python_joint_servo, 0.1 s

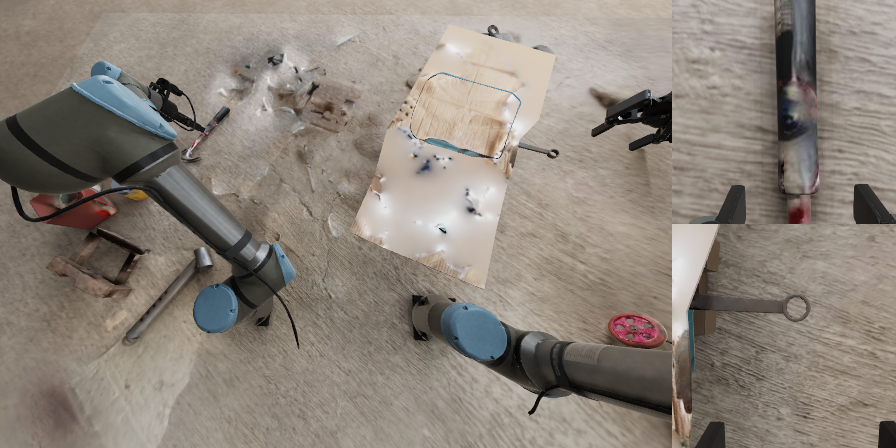R joints -113 -98 -82 -91 96 -5, 460 -626 325, 3 9 -100, -31 -95 -9, 88. L joints -46 -131 -80 -52 73 68, 688 670 60, 31 -15 -94, -44 -90 0, 65. Camera 70 -1 764, 30 5 -95, 8 -100 -3
right.servo_j([-1.976, -1.718, -1.433, -1.592, 1.673, -0.096])
right.gripper.move(0.088)
left.servo_j([-0.807, -2.280, -1.393, -0.908, 1.272, 1.194])
left.gripper.move(0.065)

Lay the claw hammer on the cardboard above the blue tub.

left.servo_j([-0.824, -2.336, -1.394, -0.849, 1.275, 1.176])
left.gripper.move(0.064)
